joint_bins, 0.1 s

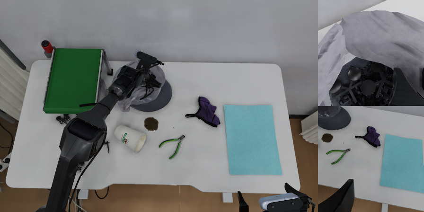R joints 2 -1 -25 4 70 -9, 90 -286 355, 75 9 -66, 16 -99 5, 125. L joints -23 143 -119 0 39 0, 539 43 162, 41 -22 -88, -44 -90 2, 27. Camera 43 -4 1116, 37 0 -93, 0 -100 -1

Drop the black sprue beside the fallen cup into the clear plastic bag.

128 128 128 128 128 128 255 128 126 127 128 131 128 58
